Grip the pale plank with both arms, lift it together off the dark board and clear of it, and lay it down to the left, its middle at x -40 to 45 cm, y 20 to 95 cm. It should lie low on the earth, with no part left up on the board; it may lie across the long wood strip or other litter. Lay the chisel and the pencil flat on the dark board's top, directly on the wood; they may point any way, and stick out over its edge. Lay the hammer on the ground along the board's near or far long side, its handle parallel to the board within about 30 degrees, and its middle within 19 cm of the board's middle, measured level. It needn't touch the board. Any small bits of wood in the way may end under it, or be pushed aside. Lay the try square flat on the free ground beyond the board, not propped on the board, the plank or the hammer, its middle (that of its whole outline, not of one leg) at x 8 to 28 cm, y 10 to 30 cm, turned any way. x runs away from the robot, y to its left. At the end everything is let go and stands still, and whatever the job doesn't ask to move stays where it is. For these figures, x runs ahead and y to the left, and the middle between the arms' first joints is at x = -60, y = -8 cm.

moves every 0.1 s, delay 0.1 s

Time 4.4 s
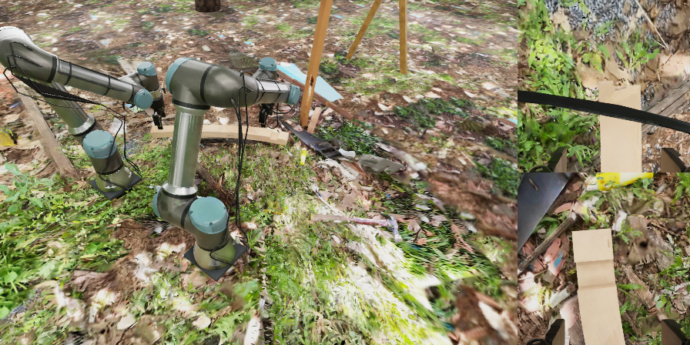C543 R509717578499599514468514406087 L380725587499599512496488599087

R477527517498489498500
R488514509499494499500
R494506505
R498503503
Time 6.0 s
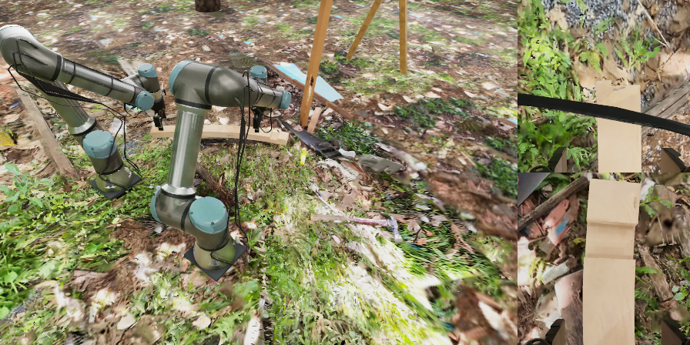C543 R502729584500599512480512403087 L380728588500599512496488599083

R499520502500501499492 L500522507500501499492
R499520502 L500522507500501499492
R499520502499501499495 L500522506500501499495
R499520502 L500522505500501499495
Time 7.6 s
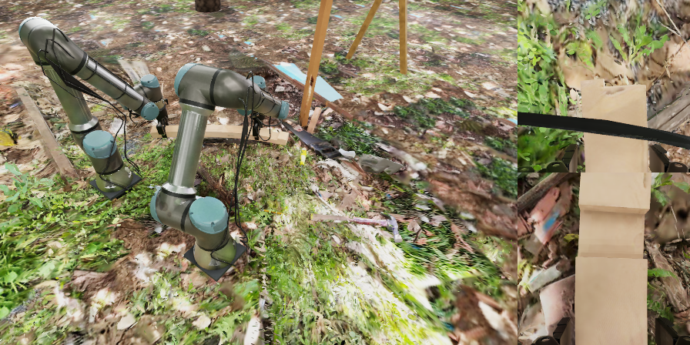C543 R501741586501599512479512403074 L380742591502599512498488599063

R501501499500500500460 L500501500499500500460
R501500500500500500460 L500500500500500500460
R501500499500500500460 L500500500500500501460
R501500499500500500460 L500500500500500501460
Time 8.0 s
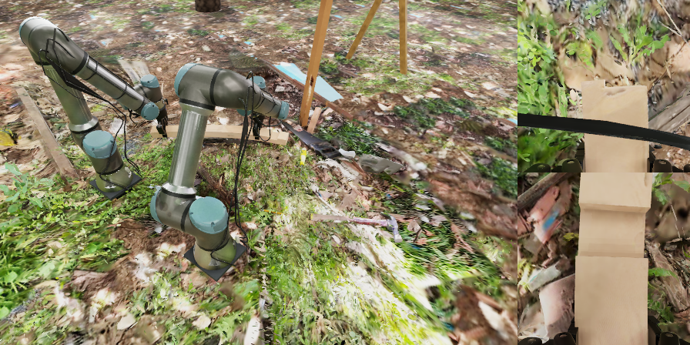C543 R501741586501599512479512403059 L380742591502599512498488599051

R501494499500500500460 L500494500500500501460
R501488499 L500488500
R501482499 L500482500
R501476500 L501477501
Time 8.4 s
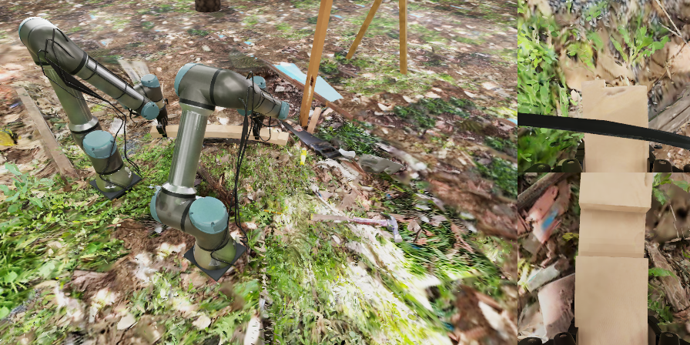C543 R501741585501599512479512403059 L380741591501599511498489599051

R501473501 L501475501
R501472502 L501474501
R501471502 L501474501
R501471502 L501474501
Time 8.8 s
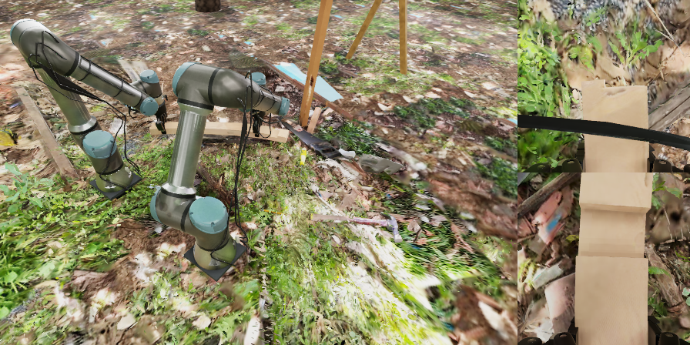C543 R501736585501599511479511403059 L380736591501599511498489599051

R501471502 L501474501
R501471501 L501474501
R501477501 L501480501
R501483501 L500485501
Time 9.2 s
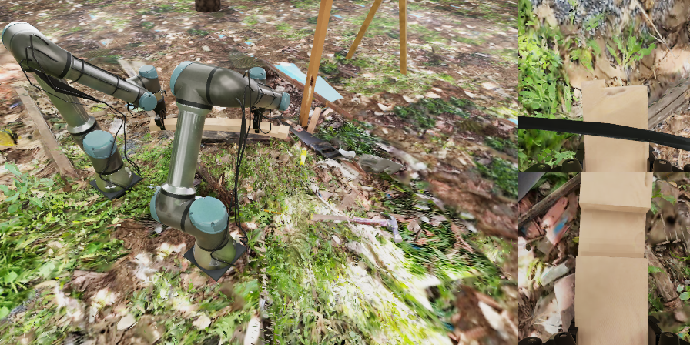C543 R501730585501599511479511403059 L380730591501599511498489599051

R500488501 L500491501
R500492501 L500494501
R500494501 L500496501
R500496501 L500498501
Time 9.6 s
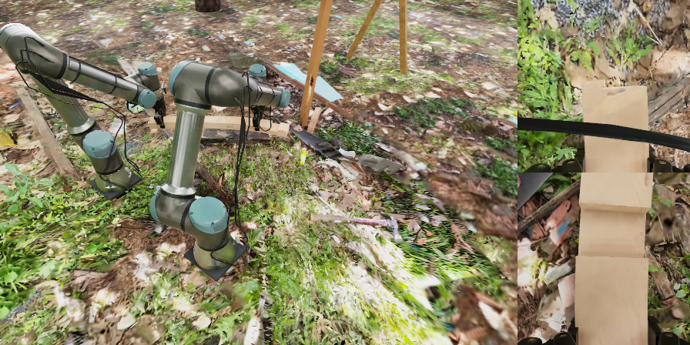C543 R501727585501599512479511403059 L380728591501599511498489599051

R500498501
hold
hold
hold
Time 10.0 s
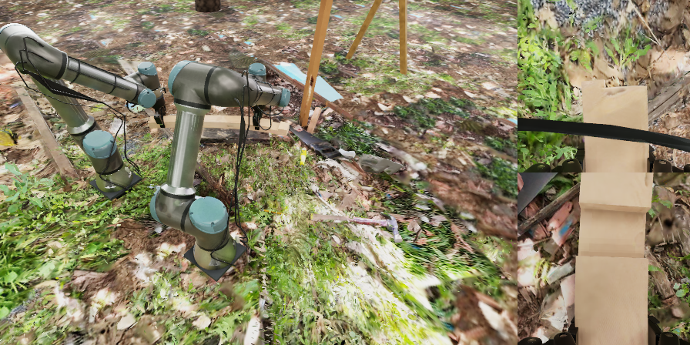C543 R501726586501599512479512403059 L380727591501599512498488599051

R500502501
R500502500
R501502500
R501502500
R501502500
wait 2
R495500497 L495500500
R490500494500501500490 L490500500500501499490
R485500491500502500490 L486500500500502500490
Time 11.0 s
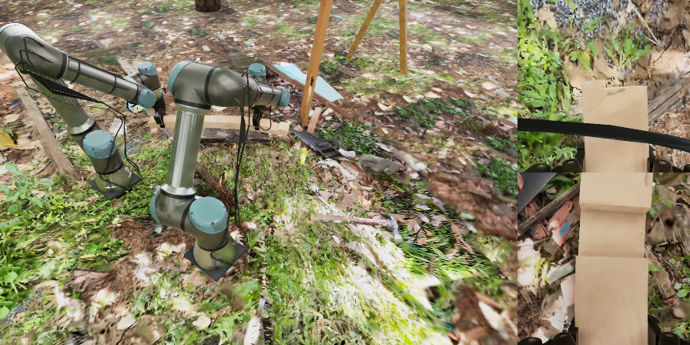C543 R501727586501599512479512403059 L380728591501599512498488599051

R481498489 L482499501
R479498489500503500490 L480499501500503500490
R478497488500503500490 L479499501
R477498488500503500490 L479499501500503500490
